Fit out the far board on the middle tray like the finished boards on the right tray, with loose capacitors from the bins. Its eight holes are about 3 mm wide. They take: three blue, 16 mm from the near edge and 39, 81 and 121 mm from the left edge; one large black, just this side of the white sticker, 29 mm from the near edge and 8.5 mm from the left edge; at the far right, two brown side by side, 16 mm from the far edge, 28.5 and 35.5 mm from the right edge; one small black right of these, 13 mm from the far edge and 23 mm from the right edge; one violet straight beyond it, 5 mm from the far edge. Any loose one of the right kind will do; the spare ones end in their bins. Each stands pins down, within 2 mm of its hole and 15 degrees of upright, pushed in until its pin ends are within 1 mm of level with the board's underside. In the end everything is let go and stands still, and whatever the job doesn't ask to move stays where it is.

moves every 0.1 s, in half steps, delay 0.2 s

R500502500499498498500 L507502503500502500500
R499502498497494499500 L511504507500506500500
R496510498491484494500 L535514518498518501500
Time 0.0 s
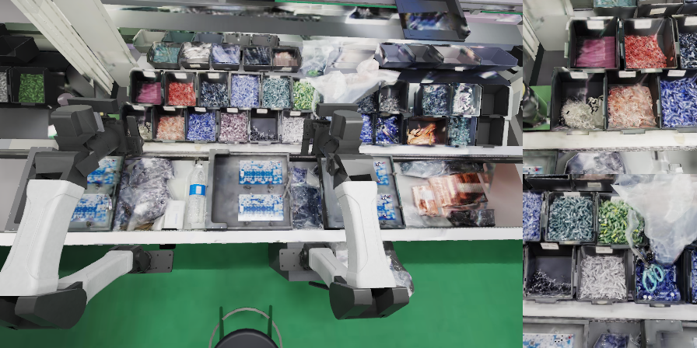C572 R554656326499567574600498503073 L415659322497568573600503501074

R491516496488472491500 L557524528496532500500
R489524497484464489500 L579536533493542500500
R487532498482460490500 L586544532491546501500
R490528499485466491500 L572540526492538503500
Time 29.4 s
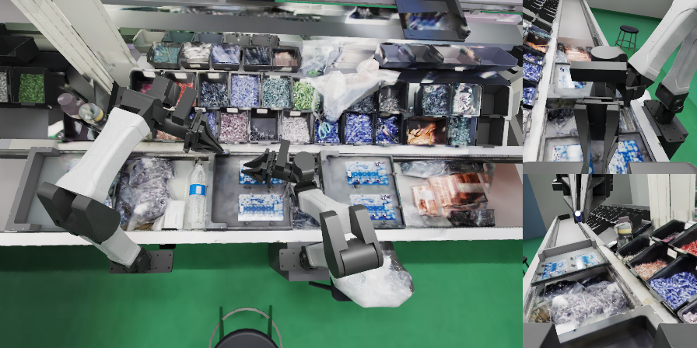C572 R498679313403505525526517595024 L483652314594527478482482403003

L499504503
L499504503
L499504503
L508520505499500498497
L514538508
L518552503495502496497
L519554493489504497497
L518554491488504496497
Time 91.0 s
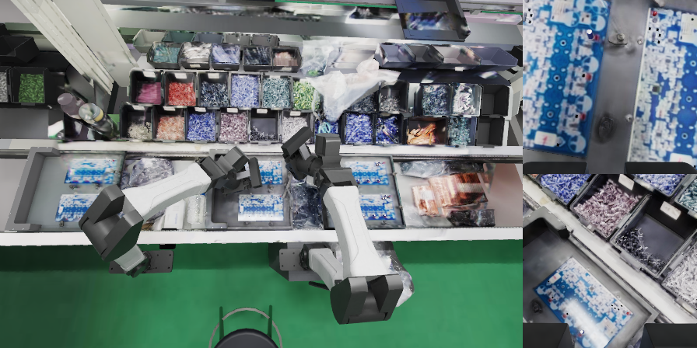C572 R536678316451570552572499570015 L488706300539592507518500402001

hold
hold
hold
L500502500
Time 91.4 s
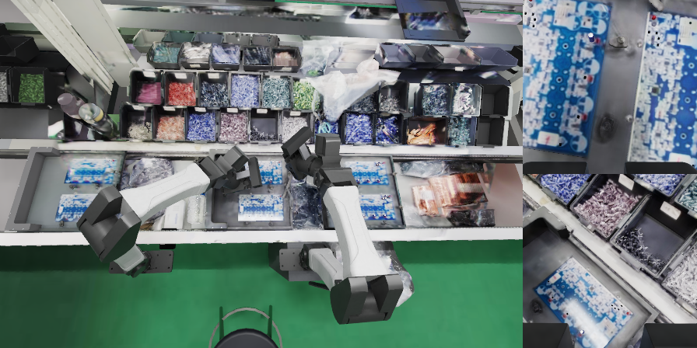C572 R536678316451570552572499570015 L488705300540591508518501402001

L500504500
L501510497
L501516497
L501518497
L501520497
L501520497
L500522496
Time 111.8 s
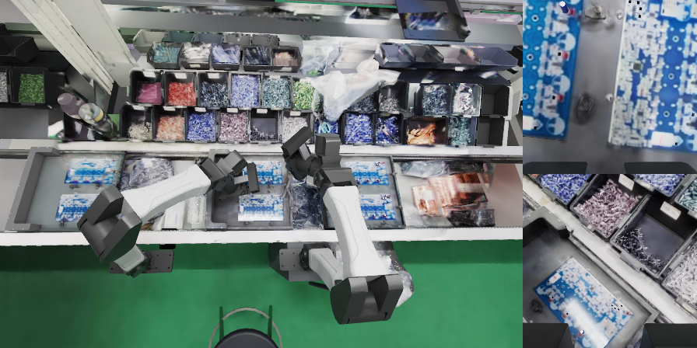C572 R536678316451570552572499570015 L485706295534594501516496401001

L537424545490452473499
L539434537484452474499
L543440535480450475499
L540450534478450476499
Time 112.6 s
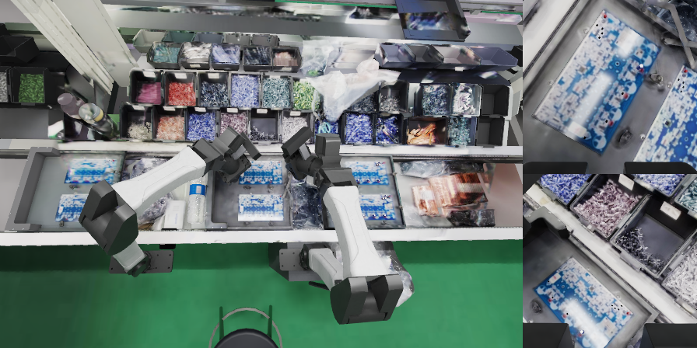C572 R536678316451570552572499570015 L491696305544590509555481419001

R490510525514498489505 L537444541475452475499
R482520539521496480500 L535442542474452474499
R472532543525496473500 L535442542474452474499
R472542543528500469500 L534442543474452474499
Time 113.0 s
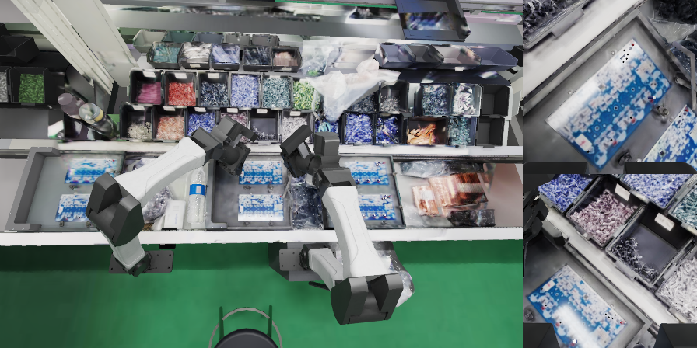C572 R534676320451566557571492570024 L494693311548587509571468438001

R470540540529502468500 L533440545473452475499
R471536537532506468500 L531440547473454475499
R470526531534510472500 L531438549473454475499
R466520526535512473500 L528438549473454475499
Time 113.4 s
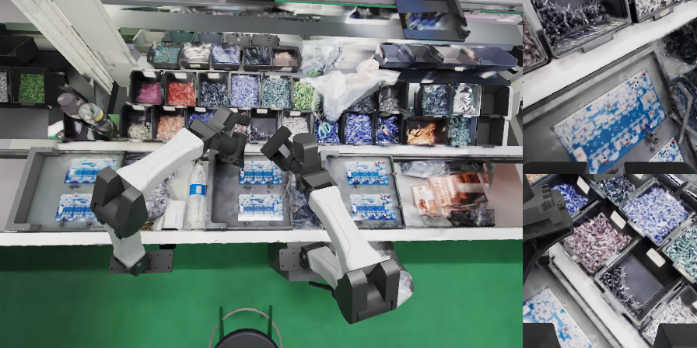C572 R525677328455557569565468569024 L497690317552585511581455462001

R465516512536514478500 L524436551471454473499
R465512505538516481500 L523436552471454473499
R469508491534518486500 L521436553473456475499
R476508484530520488500 L519438549475460475499
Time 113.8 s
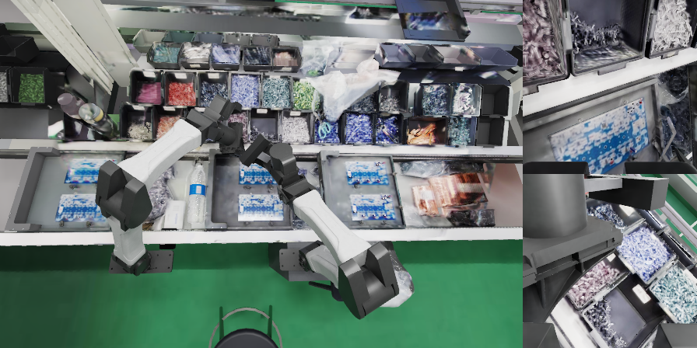C572 R514675333458539582562447557024 L499686324556582512583445489001

R491512485523520491500 L517442539481468477499
R501518490514520492500 L516444537482472478499
R507520496509518492500 L515444540485474479499
R503518498507514493500 L514444538486476481499
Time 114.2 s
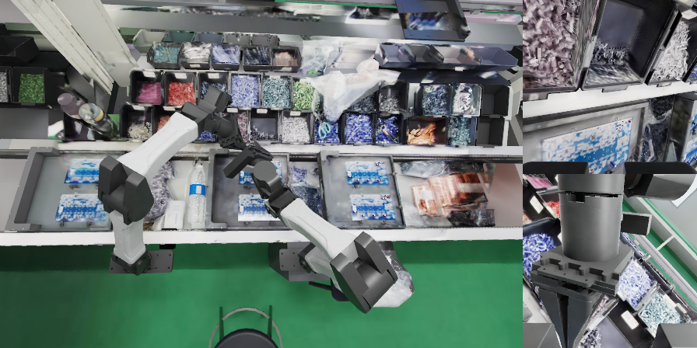C572 R506671331462522590565436542024 L500683330559580513579440513001

R503520498504510495500 L510446531488480481499
R504524500500506493500 L511450529489482483499
R506526501497504492500 L510454527492484484499
R502524503497504492500 L509458530493486485499
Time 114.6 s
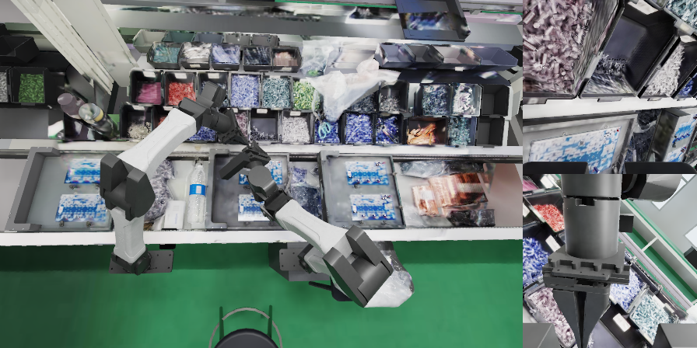C572 R505671332467515593567434535024 L501681334561578514574438527001

R502522503497504495500 L507458526496490486499
R503518501 L508462524499492487499
R501514502 L507464519502496487499
R501512502 L508464516504498488499
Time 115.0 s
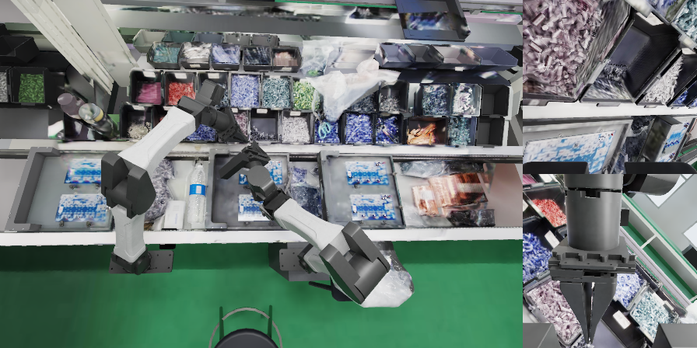C572 R505672332468516593566433534024 L501681336562578514570438535001

R500512500 L507466512504498491499
R500512500 L506468510504498491499
R500508500 L505468509502498492499
R500506500 L505470509502500492499
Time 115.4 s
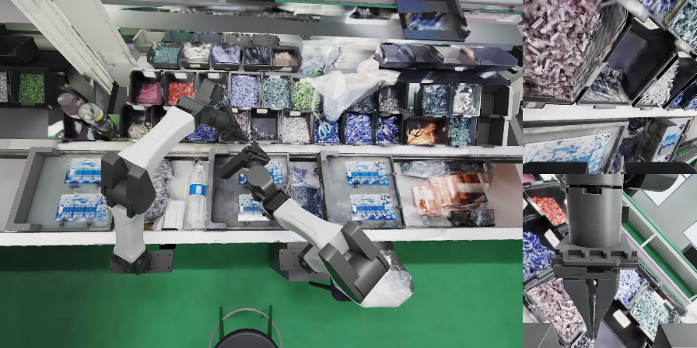C572 R505673332469517594566433534024 L501681337563576515569437536001

L504470507502500492499
L504472507503500493499
L503474508
L503478505
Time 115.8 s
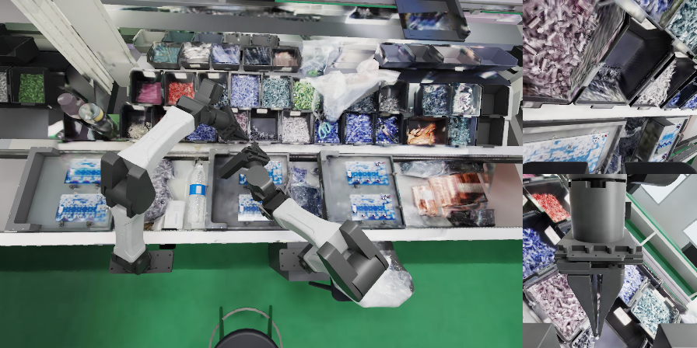C572 R505674332470517594566433534024 L502680337564576515567436536001

L502486503
L500492500
L500494500
hold
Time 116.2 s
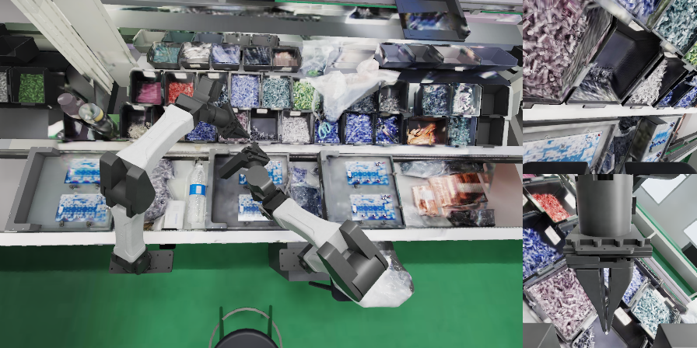C572 R505674332470517594566433534024 L502677338565574516566434536001

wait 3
R498500501
R498502504
R496504512
R493504519502498499500
R493500519
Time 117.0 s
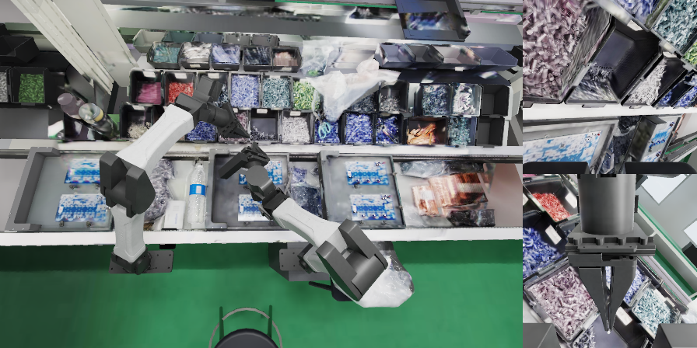C572 R505674332470518594566433534024 L502677338565574516566434536001

R491492520
R491486524
R491482527505498504500
R492482526503498505500
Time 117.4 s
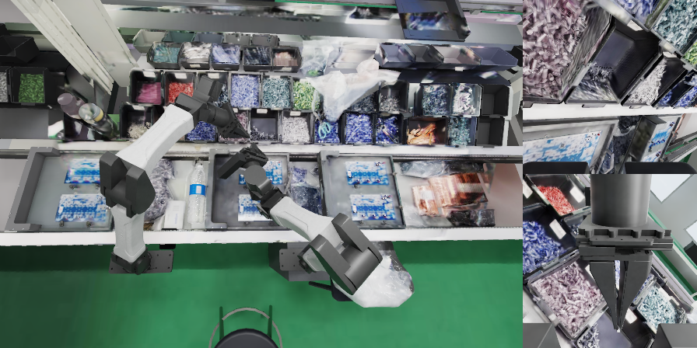C572 R504677333470519593564432535024 L502677338565574516566434536001

R495482526
R495482526503500505500
R496482524
R497482521
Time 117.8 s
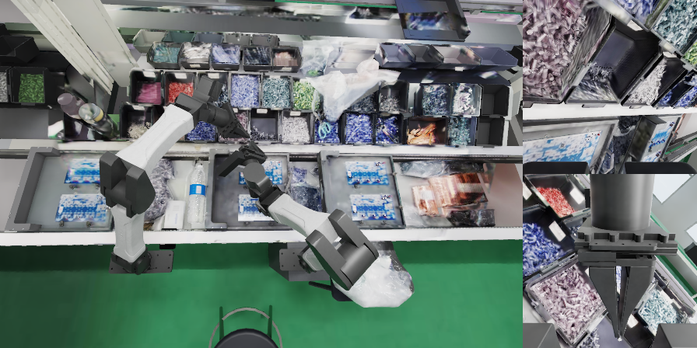C572 R503678335469519593564432535024 L502677338565574516566434536001

R499480517505500504500
R499480517505498504500
R500482514
R500484514
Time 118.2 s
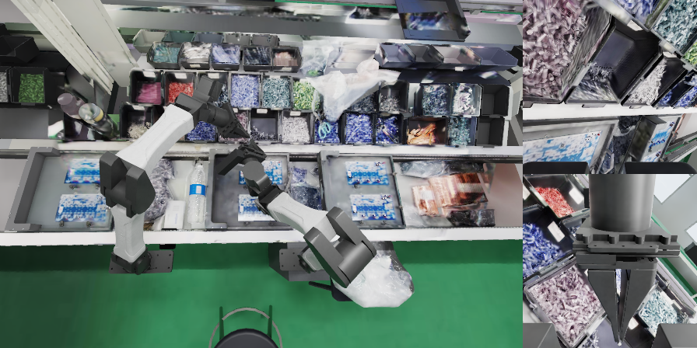C572 R503678336469519593564432535024 L502677338565574516566434536001

R497486511
R497490507
R499496503
hold
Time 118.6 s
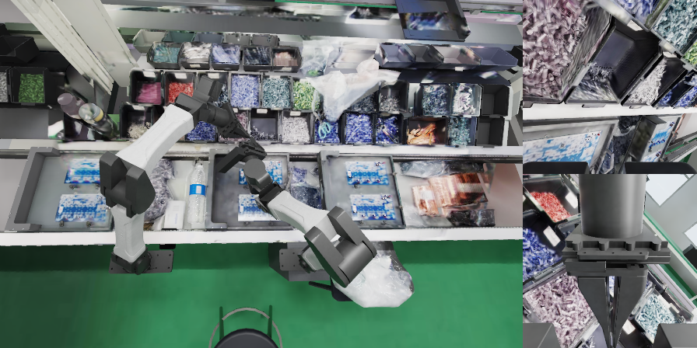C572 R503676338469517593565432534024 L502677338565574516566434536001

hold
hold
R500500500500502500476
R500500500500502500476
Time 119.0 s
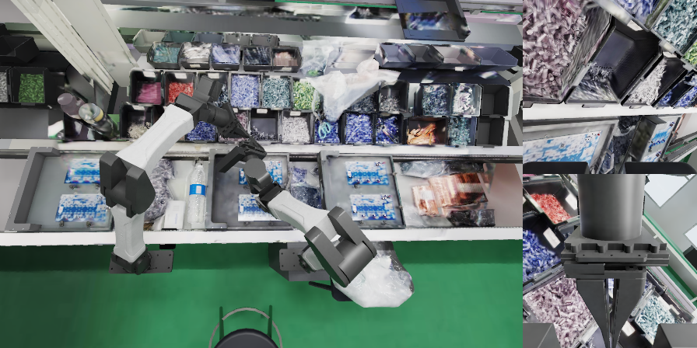C572 R503676338468517593565432534024 L502677338565574516566434536001

R501500502500502500490
hold
hold
hold
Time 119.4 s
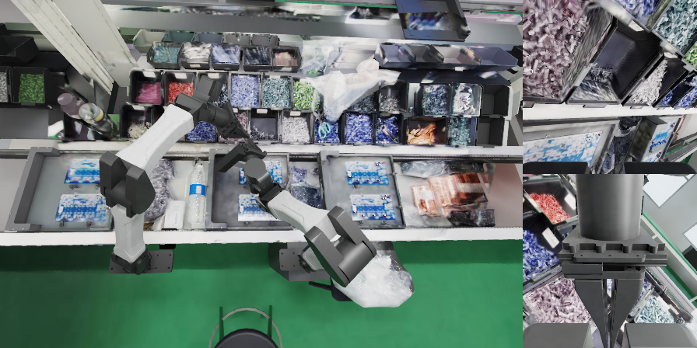C572 R503676338469517593565432534001 L502677338565574516566434536001

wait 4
L502498499500500500523
L502498499500500500523
L502498499500500500518
hold
hold
hold
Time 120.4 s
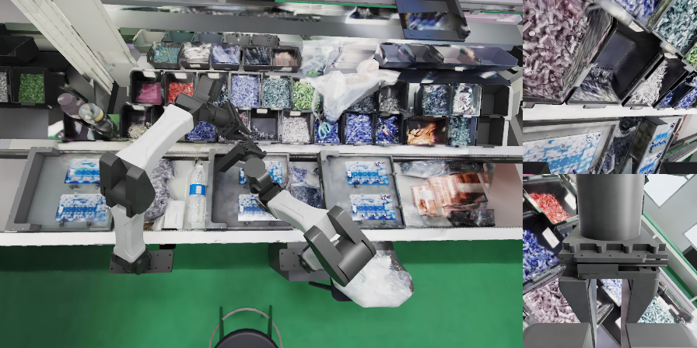C572 R503676338469517593565432534001 L502677338565574516566434536025

hold
L497498499
hold
L491492496
L485484495
L475474494
L466462495
L470464497
L478470499505502497500
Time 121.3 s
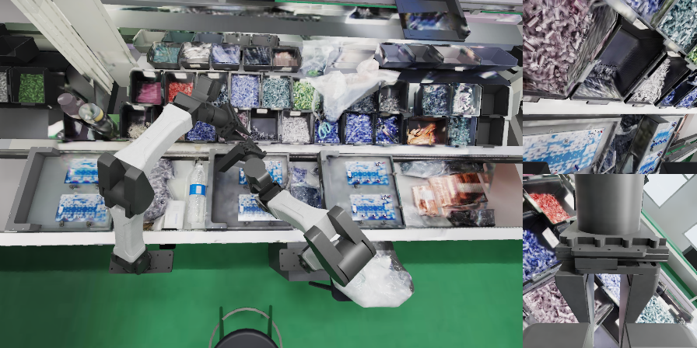C572 R503676338469517593565432534001 L500676337564575515567436538025

L487484498
L493494497
L494498499
L494498499
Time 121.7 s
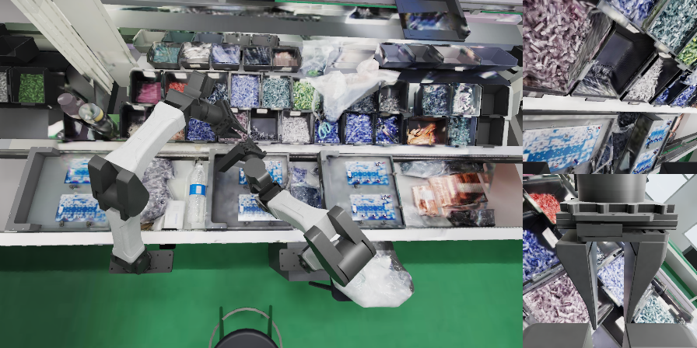C572 R503676338469517593565432534001 L498672337565575517566435537025

L494498499
L494498499
L494498499
L496498500
hold
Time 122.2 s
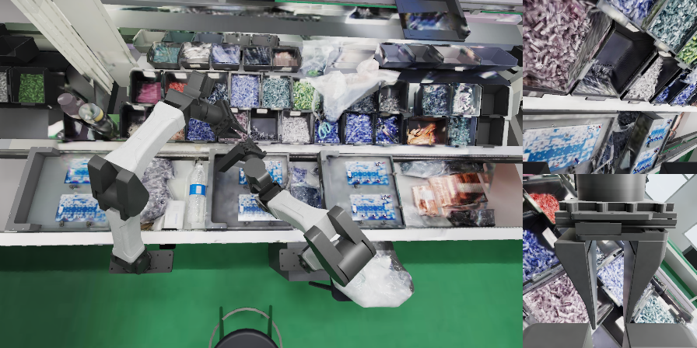C572 R503676338469517593565432534001 L497672337565574516566434536025

hold
hold
hold
R500498496 L496498498503502501500
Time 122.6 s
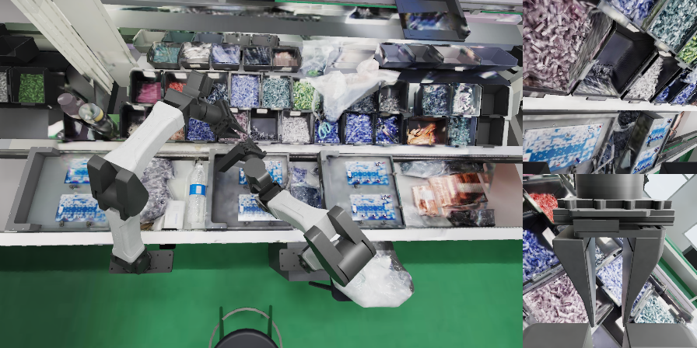C572 R503676338469517593565432534001 L497672337565574516566434536025

R500496493 L492496495504504500500
R504494483497500502498 L477490489514510503500
R506490475495502503498 L460490480522516505500
R507498484486506508498 L446496470531524509500
R510512496478510514498 L438504465535528511500
R514528510468514517498 L436514465537532515500
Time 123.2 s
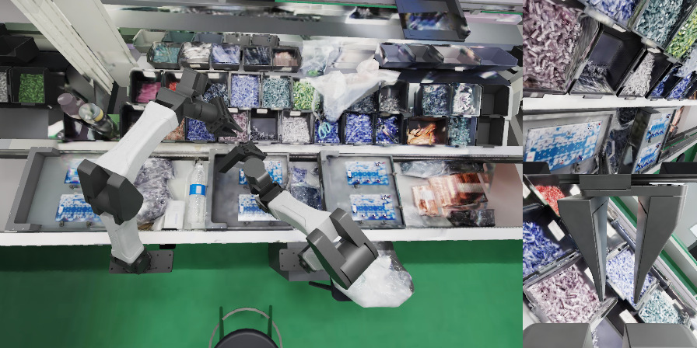C572 R504677337469522593564433537001 L493667336566572520568431526025

R515526521466518521498 L435520463538534516500
R518530524464522525498 L437524464538534516500
R517540520462522526498 L437526464538534519500
R516544511462522526498 L439526462538534519500
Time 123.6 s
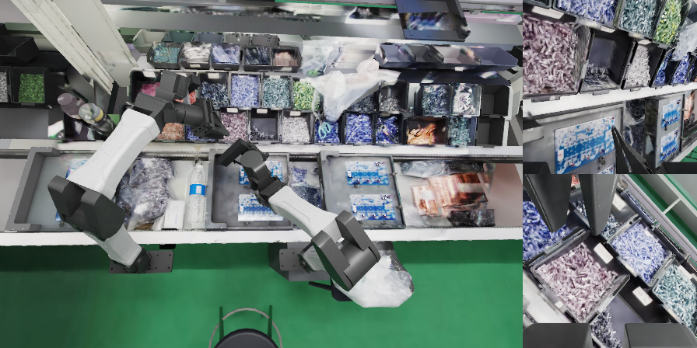C572 R507683337476539589569442544001 L483663331566571526573432501025

R519542507461524524498 L437530464538534519500
R518536503462526526498 L437532464539534521500
R518530503464528525498 L440536464539532521500
R518526498465530527498 L443538465537532522500
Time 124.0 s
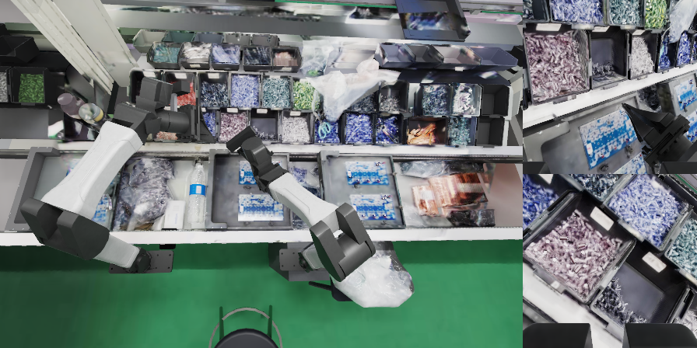C572 R512691337484558580579458545001 L472663325565569531576440474025

R518524496466530526498 L443540465537532522500
R519522493465532524498 L444544466536532525500
R520522490465534524498 L444546466536532525500
R519516488467534523498 L447546467535532526500
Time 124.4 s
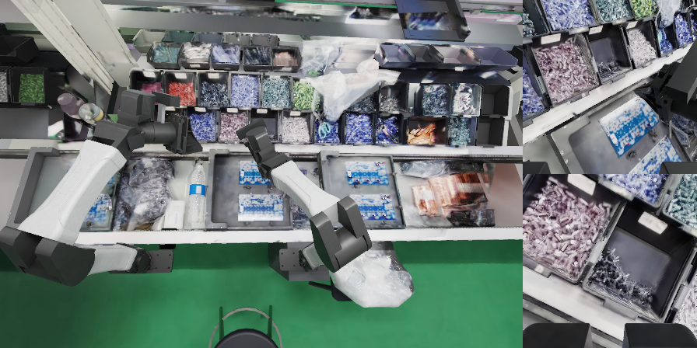C572 R517695336491573568589474539001 L463663319565567537574455451025

R518514484469536522498 L447548467536532527500
R518510484468538520498 L449550468536532527500
R517508482469538519498 L451552469536530527500
R517508485474538519498 L456552475530526526500
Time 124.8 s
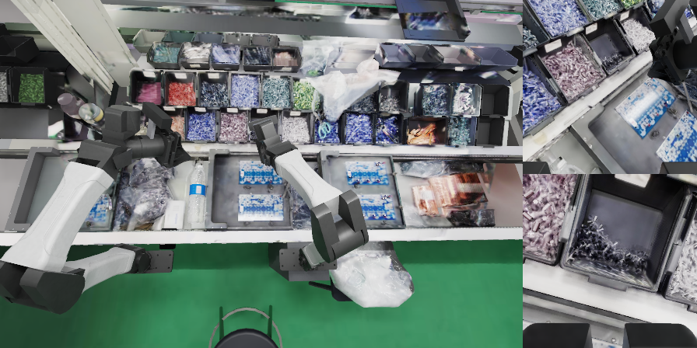C572 R523697332498585553596487525001 L454665314564565542569476432025

R514510484476536518498 L463550478524524523500
R509518492482526513498 L475546487513518518500
R504524500489518512498 L486542492504512514500
R503526501493510507498 L492540495498506508500
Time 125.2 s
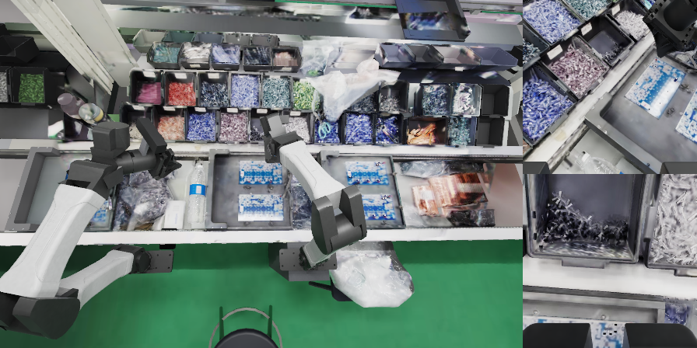C572 R527698328502592539600495508001 L448667310563563547561497421025

R504524502494506506498 L494540494494502506500
R507524503496504505498 L496540493491500505500
R506522501 L497538495490500504500
R506522499 L497538495490500504500
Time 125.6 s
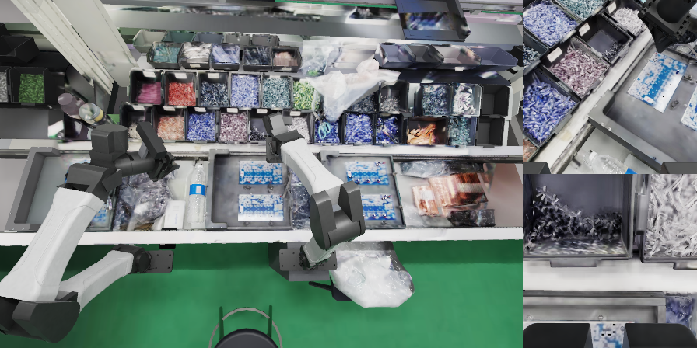C572 R528701328502593536600497503001 L447668310562563547558503419025

R507524496 L497532495492500503500
R510526494 L497524499492498503500
R512526493 L498516501
R511528491 L499510503
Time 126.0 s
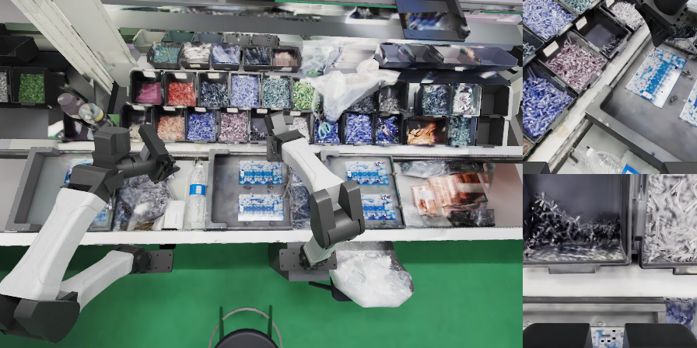C572 R528701329501593537600498502001 L446670309562564545558502418025

R510528489493500500498 L498506501
R510528486493500500498
R510528486493500500498
R510526486493500500498
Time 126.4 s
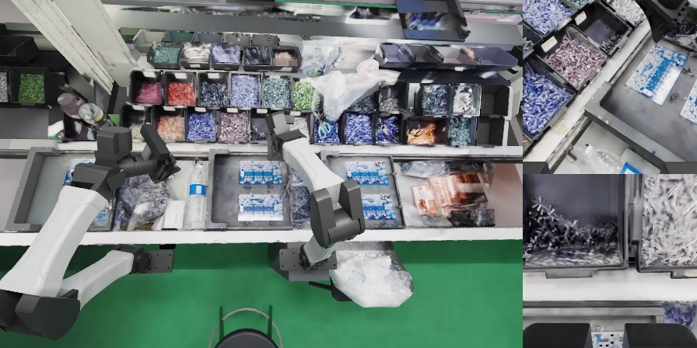C572 R528701330501592538600499501001 L446672309562565544558501419025

R508524486493498500498
R508524486493498500498
R507522489494498499498
R503512493
